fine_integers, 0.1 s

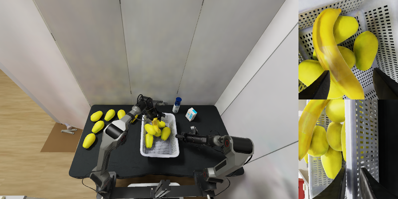R 260 -166 104, 38 77 -52, -3 -55 -83, 14. L 359 -13 181, 1 -34 -94, -33 -89 32, 54. Camera -125 70 977, 64 -3 -76, -2 -100 3
26022,-16635,10357,-21306,2592,-3968,1417,35899,-1283,18054,27590,-4688,918,5392

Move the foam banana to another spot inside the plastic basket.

26006,-16771,10171,-21381,2726,-3921,548,37380,269,16514,28462,-1440,397,5404
